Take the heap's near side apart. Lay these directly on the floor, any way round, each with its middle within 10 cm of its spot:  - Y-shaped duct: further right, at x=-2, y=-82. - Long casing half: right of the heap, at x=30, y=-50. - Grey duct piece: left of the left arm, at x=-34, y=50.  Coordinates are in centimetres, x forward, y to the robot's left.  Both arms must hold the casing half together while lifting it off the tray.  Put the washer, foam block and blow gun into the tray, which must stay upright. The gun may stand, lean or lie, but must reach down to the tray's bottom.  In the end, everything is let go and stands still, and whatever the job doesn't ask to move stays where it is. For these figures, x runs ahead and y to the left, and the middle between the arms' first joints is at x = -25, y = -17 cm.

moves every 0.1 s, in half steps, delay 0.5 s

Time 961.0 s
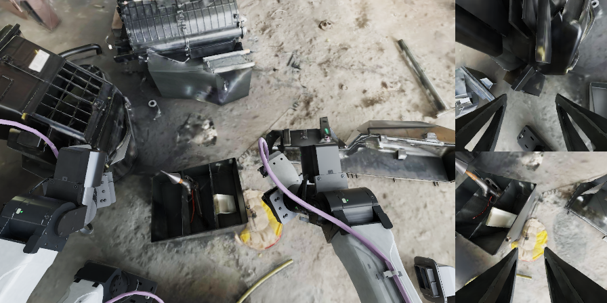C567 R527651280472592529587512547037 L419644290456580540589533532071

R518456480507522493500 L540542650540486494500
R511466495509512496500 L525548657544488497500
R506470501513506498500 L504554657546488503500
R503470505513502498500 L487558657546486507500
R503468505515502497500 L473568647543486514500
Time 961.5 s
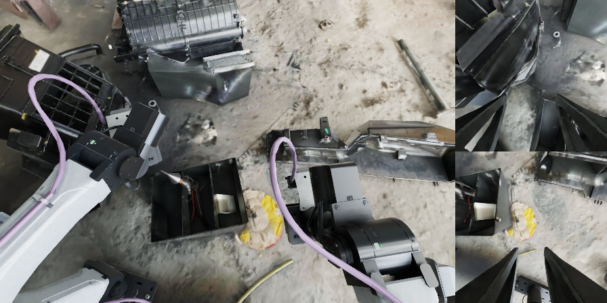C567 R536641267495596529599502512037 L440646313463581546589516542071

R503468505515502497500 L464578639540488516500
R503470505515502497500 L458580623534490518500
R502472506513500498500 L454578609531490520500
R502480506510500500500 L458564580521490520500
R500492507 L463550559514492517500
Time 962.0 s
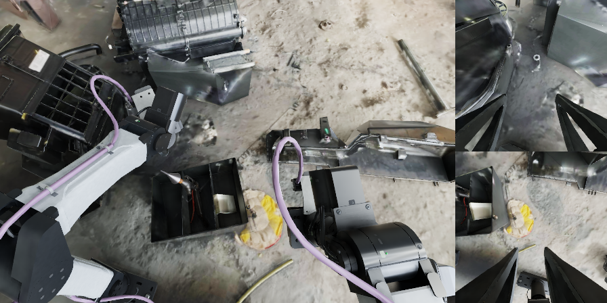C567 R537640266497596527600501507037 L445661342464570562587501550071

R499500506 L472520534509492513500
R499500506 L477504516506494513500
L481500504502494513500
L482506498499494513500
L481510494496494512500
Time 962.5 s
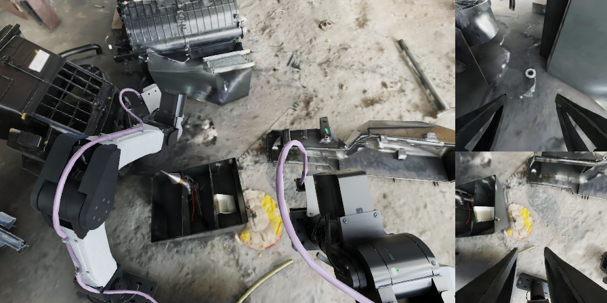C567 R537636266498594533600500507037 L439680361458559569585498553071

L481512494493494512500
L483512492495494511500
L488512493496496508500
L490510492496498505500
L494506495
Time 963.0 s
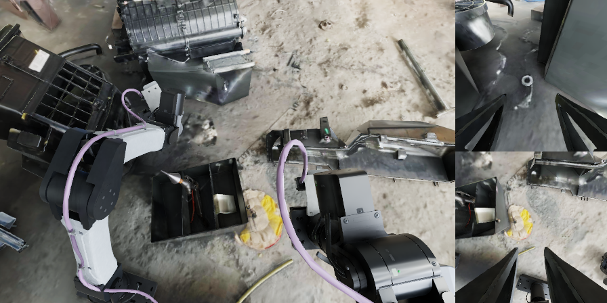C567 R537636267498594534600500507037 L438679363457555571585497553071

L497504495
L499504496
L502504496
L502506496
L502504496
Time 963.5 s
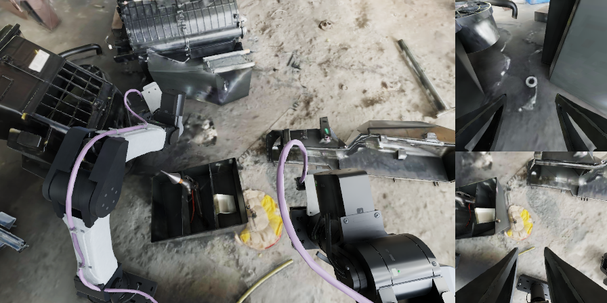C567 R537636267498594534600500507037 L437679363453554570583501555071

L501504497
L501504497
L501504497
L501504497
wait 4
L501484487496488501485
L501470473494476502485
L498460489498470501491
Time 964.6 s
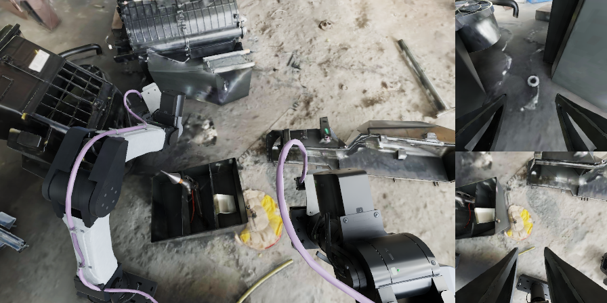C567 R537636267498594534600500507037 L436680362453555569583502555071

L497452514507468500500
L486480539512476499500
L471524549510484500500
L462568540501492502500
L454576539501494502500
L463550538504496499500
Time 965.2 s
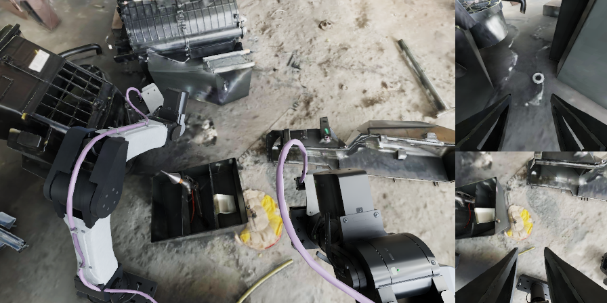C567 R537636267498594534600500507037 L436677361446557563577504563057

L480526538509498499500
L494510531506500498500
L501508519
L501508512
L500508507
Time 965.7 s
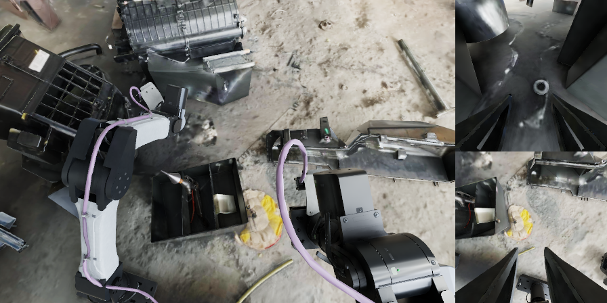C567 R537636267498594534600500507037 L429689367441556558572504569057

L500508507
L500508507
L501506504
L501506502
L500506500
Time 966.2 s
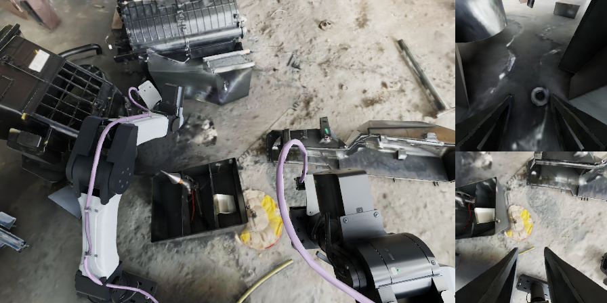C567 R537636267498594534600500507037 L428689370441555560572502570057

L499506498
L501506497
L501506497
L499506496
L501506497
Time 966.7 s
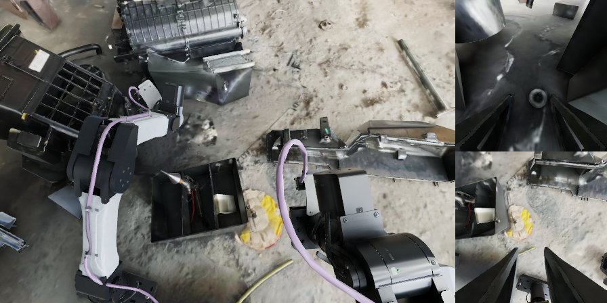C567 R537636267498594534600500507037 L428689371441554560572501569057

L501506497
L501506497
L501506497
L501506497498500501460
L501506497498500501460
L499506496498500501461
L501504497497502499474
L501504497497502499475
L501504497497500499475
L501504497
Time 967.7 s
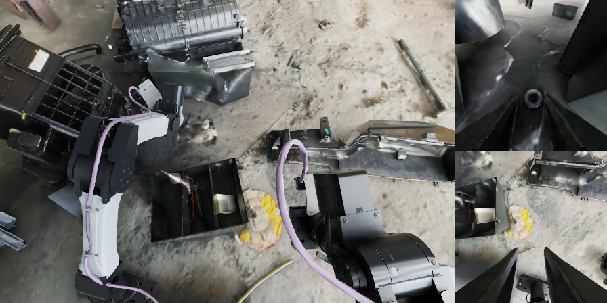C567 R537636267498594534600500507037 L428689371441554560572501569026

L499504496
L501504497
L501504497
L499504496
L501504497
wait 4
L516488481496504498490
L535476466492508498490
L577464442483524492490
L618452424475538488490
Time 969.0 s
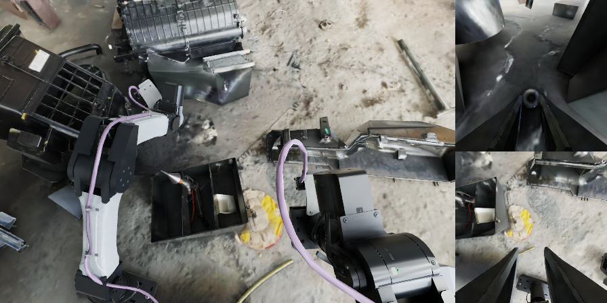C567 R537636267498594534600500507037 L428689371441554560572501569026

L655452422469556483490
L675454431469566480490
L666452437470570482490
L653452441471572483490
L631446444471574486490
L619438443472576488490
L603428441473578489490
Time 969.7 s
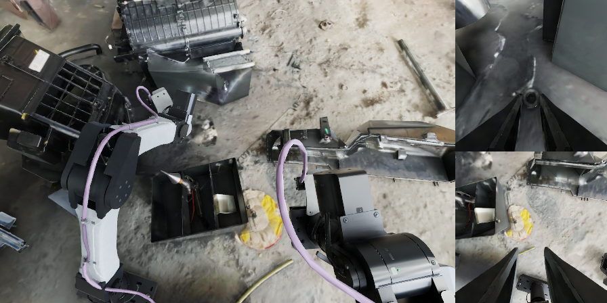C567 R537636267498594534600500507037 L448689357459570558586510550026

L595418440475580488490
L584404442475580488490
L573392447478580489490
L557376456485580489490
L547370456488580489490
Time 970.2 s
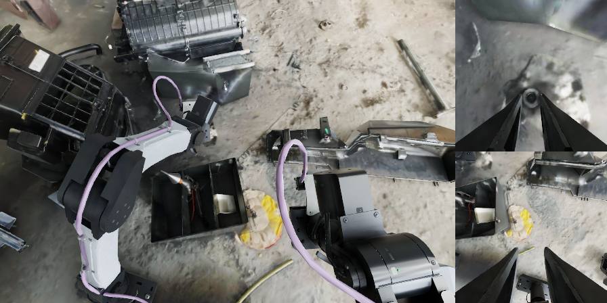C567 R537636267498594534600500507037 L472689341489589544599512501026

L540374453489580491490
L537382451490580492490
L534394447489580495490
L534404443491580497490
L536416439492582498490
